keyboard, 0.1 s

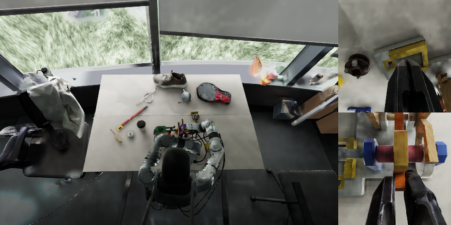R 161 1103 415, -64 77 -3, -6 0 100, 10. L 141 1091 289, -12 98 16, -96 -16 24, 0. Camera 1154, 2 89 46, 100 -2 0

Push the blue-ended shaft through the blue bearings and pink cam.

R> x10 L> w1
